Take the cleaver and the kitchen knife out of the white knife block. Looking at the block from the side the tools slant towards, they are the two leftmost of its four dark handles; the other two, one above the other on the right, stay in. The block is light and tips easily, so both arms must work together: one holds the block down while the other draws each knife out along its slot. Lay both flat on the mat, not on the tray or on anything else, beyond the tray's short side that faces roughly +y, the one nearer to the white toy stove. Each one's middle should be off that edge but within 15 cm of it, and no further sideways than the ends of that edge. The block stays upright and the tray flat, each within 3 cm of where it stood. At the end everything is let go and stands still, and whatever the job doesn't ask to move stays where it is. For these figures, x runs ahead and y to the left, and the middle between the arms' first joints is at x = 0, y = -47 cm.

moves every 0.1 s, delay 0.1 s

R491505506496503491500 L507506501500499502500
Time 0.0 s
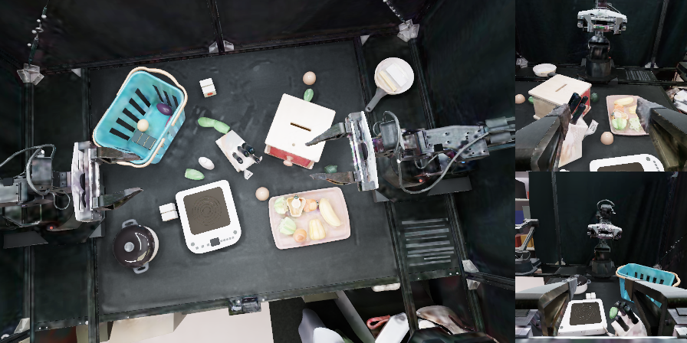C580 R524650282401501487513503401055 L443648276599498516516492402055

R482510511493505483500 L513513503501499503500
R472511518488509474500 L524523504502497506500
R467512522485512469500 L530529506504495507500
R464512524484514467500 L535533506506493509500
R464512524484514467500 L538531507508490510500
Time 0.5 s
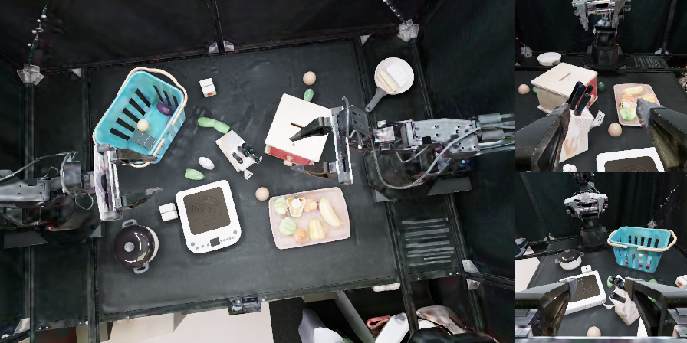C580 R513659290409541496497483402055 L452659278597507521521500402055

R464510524485514468500 L540530509511487511500
R465509523483515468500 L540530509513486511500
R464508522483516469500 L539529510516484512500
R464509522484517469500 L539528510518482513500
R464510523484517469500 L537526509518481513500
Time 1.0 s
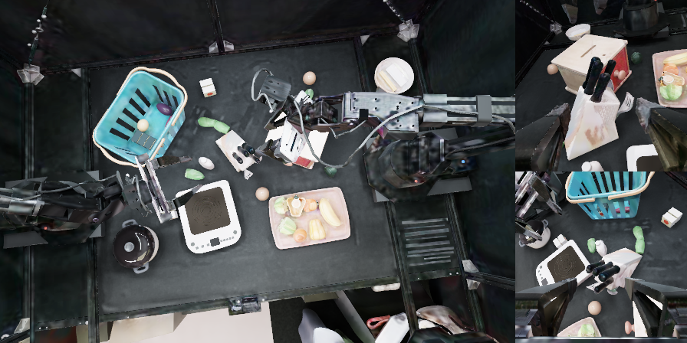C580 R498669300443582499460471413055 L469676282587520545538529412055

R464510523485517469500 L535524508517480513500
R468515521485517468500 L529518506514482511500
R471519519486516468500 L524514504511484509500
R479527514488513469500 L515503503506491503500
R485532510490512469500 L508496501502496499500
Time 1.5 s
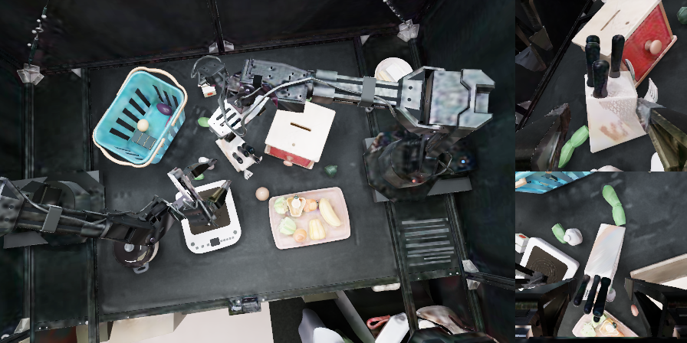C580 R485684308493599487427486433055 L480688284569524568549555432055

R494527505492508475500 L504491500
R498519501495505482500 L503490499
R499502500498502492500 L503490500
R498490501 L503490499
R497483501500501503500 L503491499
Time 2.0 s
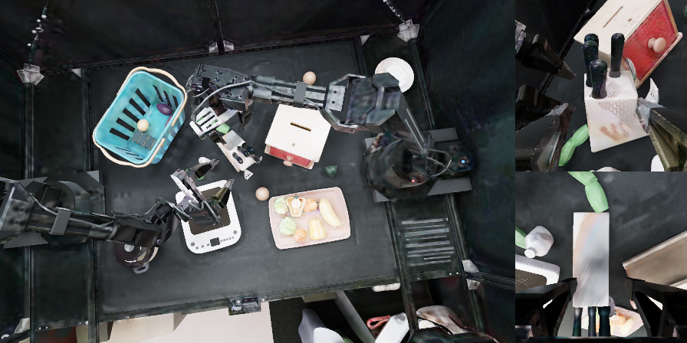C580 R485698309521596479421505439055 L480688285568523569550555433055

R497482501500501504500 L502491499
R497482501501501504500 L501494499
R497482501501501504500 L500497499
R498484501501501504500
R499486500500500504500
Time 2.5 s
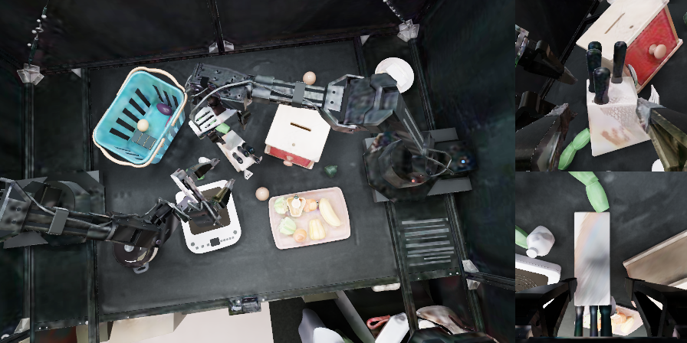C580 R484696309520596479420504440055 L481686284569522569550554433055

R499489501500500503500
R500494501
hold
hold
hold
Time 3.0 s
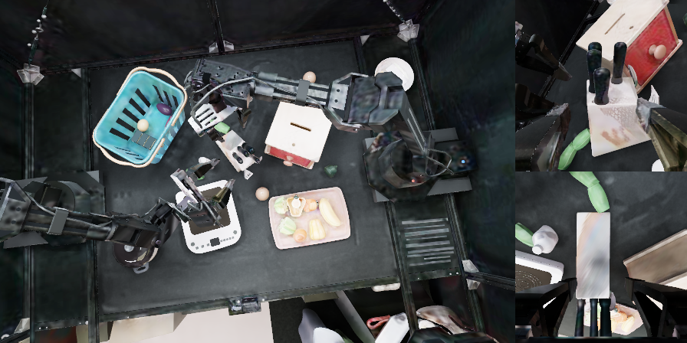C580 R484694309518596479420502440055 L481686284569522569550554433055

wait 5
R498502494499501499500 L505502506500500500492
R496504488498501498500 L510504512500500500492
R499510486496501496500 L515508517500500501486
R503518486494500494500 L517510521499500500489
R506524485493499493500 L516510520499500500489
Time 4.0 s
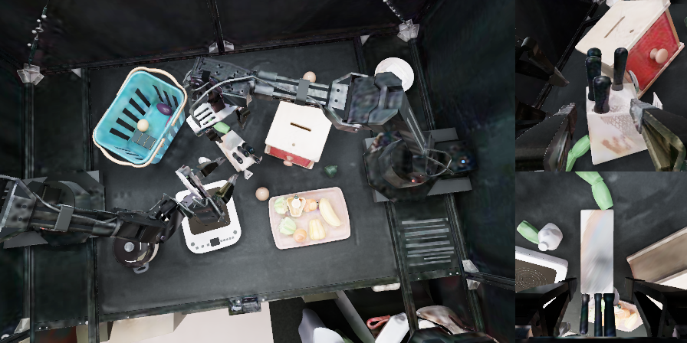C580 R483693307518595475419500441055 L485687288570522568550554432039

R507524486494499493500 L514509517500500501494
R509526487494500493500 L512508514500500501495
R510527487494500492500 L511506512
R508523491495499493500 L507505509
R506518494497499495500 L504504506
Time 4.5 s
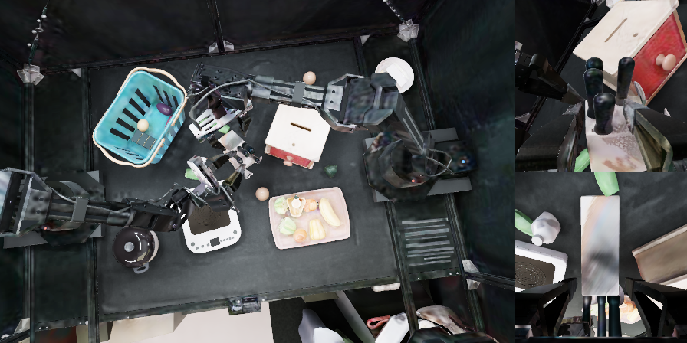C580 R485698303522592469419500442055 L489688293570522568549555432032

R505514496498499496500 L502504504
R504513496499500496500 L501503504
R505513496499500496500 L501503504
R505513496499500496500 L501503504
R503510497499500497500 L501502503
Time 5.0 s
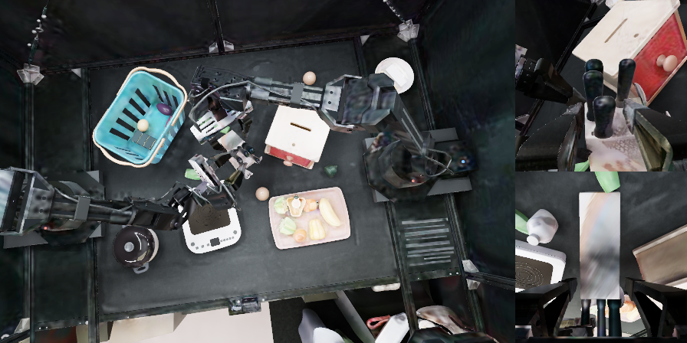C580 R486700303524591468419501441055 L490689294570522568549554432032

R502506498
R501503498
hold
hold
hold
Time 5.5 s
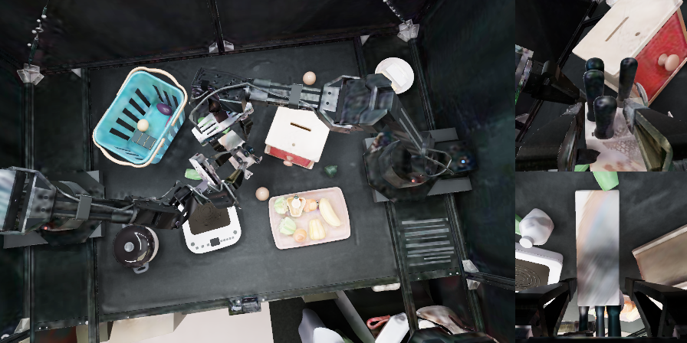C580 R486701303525591467419501441055 L490689294570522568549554432032

hold
R500500499500499500482 L500499499500500500477
R500500499500500500482 L500500499500500500477
R500500500500500500489 L500499500500500500487
R500500500500500500490 L500500499500500500494
R500501501501500500490 L500500499500500500495
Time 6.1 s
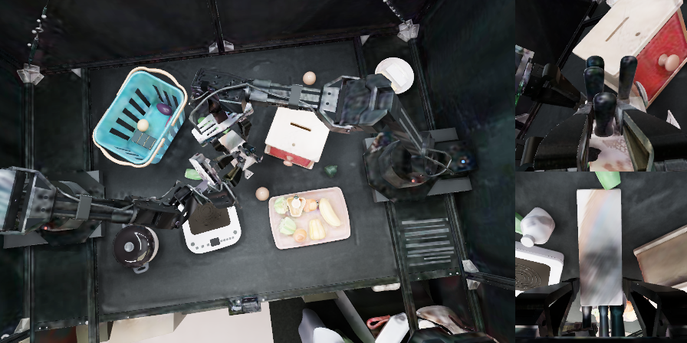C580 R486701302525591467419501441048 L490689294570522568549554432014

L500500500500500500495
L502493496
L505487492
L507480490
L509474486
